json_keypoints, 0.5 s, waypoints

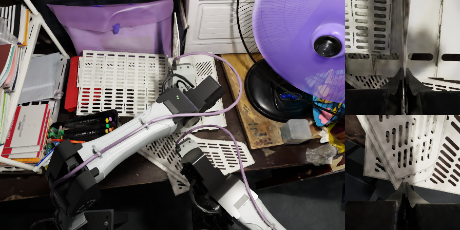R 119 -143 59, 40 23 -89, 51 -86 1, 0. L 323 -102 143, 63 5 -78, 6 -100 -2, 3. Camera 29 -64 821, 37 -2 -93, -5 -100 0
{"right": {"points": [71.2, -171.1, 165.6, 113.7, -134.6, 59.0, 124.0, -151.8, 59.1]}, "left": {"points": [248.1, -108.6, 236.4, 324.2, -113.8, 143.0, 322.7, -90.9, 143.4]}}

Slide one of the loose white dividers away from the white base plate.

{"right": {"points": [134.3, -241.5, 196.6, 183.9, -223.2, 88.4, 187.2, -242.9, 88.4]}, "left": {"points": [248.1, -108.6, 236.3, 324.1, -112.3, 142.9, 322.8, -92.3, 143.2]}}
